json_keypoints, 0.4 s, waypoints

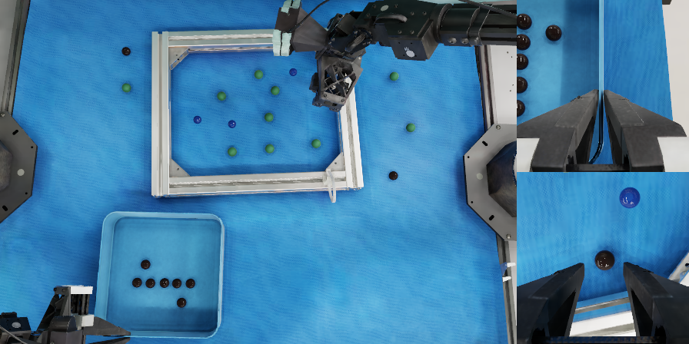R 176 -116 35, 3 19 -98, 98 -19 -1, 28. L -258 193 62, 0 -73 -68, -100 0 0, 3. Camera -159 11 791, 21 -3 -98, 2 -100 3
{"right": {"points": [172.8, -139.3, 152.9, 152.1, -111.5, 35.5, 199.5, -120.5, 34.9]}, "left": {"points": [-258.4, 281.3, 143.3, -269.4, 193.4, 61.5, -246.7, 193.4, 61.6]}}

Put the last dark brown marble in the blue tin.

{"right": {"points": [174.0, -137.1, 133.9, 153.4, -109.1, 16.6, 200.9, -118.4, 16.0]}, "left": {"points": [-258.5, 281.2, 143.3, -268.1, 193.3, 61.5, -248.1, 193.3, 61.6]}}
